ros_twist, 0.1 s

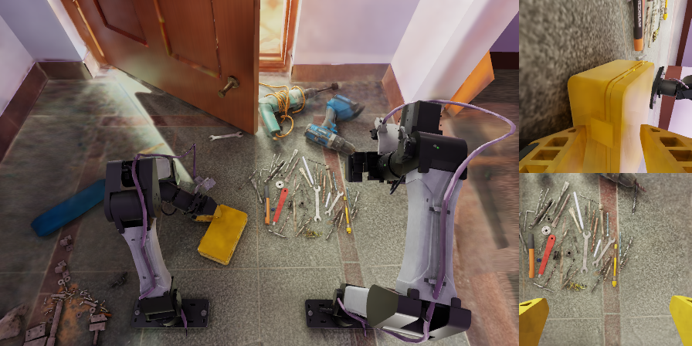R 273 -271 301, 44 1 -90, 1 -100 -1, 94. L 270 133 43, -25 -84 -49, -15 -46 87, 43. Camera -93 8 873, 53 -1 -85, 0 -100 2

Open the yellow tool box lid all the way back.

right_twist: {linear: {x: 0.000, y: 0.000, z: 0.000}, angular: {x: 0.00, y: 0.00, z: 0.00}}
right_gripper: {position: 0.094}
left_twist: {linear: {x: -0.005, y: -0.008, z: 0.004}, angular: {x: 0.00, y: 0.00, z: 0.00}}
left_gripper: {position: 0.044}
